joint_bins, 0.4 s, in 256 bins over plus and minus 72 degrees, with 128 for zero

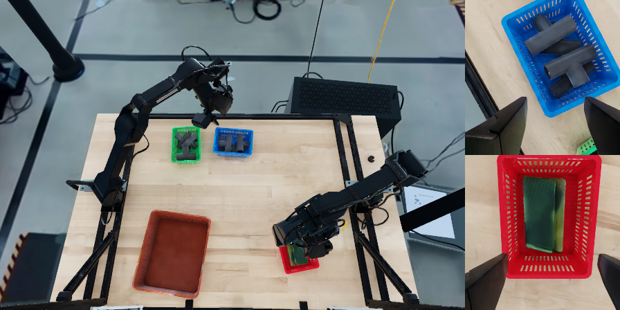R joints 26 95 78 -71 -7 -75, -153 -198 143, -12 -1 -99, -19 98 1, 67. L joints 41 131 129 -79 20 70, 270 64 159, -15 -34 -93, -86 51 -5, 42. Camera -297 13 1031, 43 0 -90, 1 -100 0

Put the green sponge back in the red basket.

done
